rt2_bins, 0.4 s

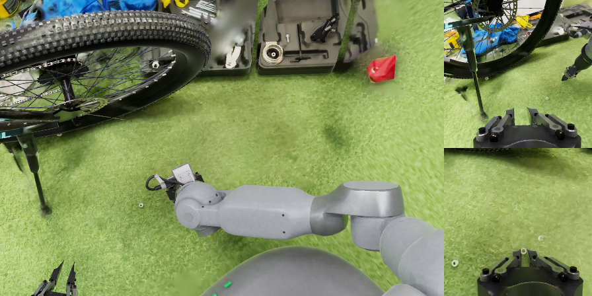R 484 -89 10, 45 -7 -89, -17 -99 0, 10. L 422 219 228, 60 -50 -62, -71 -69 -14, 20. Camera 159 18 1390, 23 -17 -96, -60 -80 0

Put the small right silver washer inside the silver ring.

0 127 128 140 128 128 128 239 128 128 128 128 128 128 197
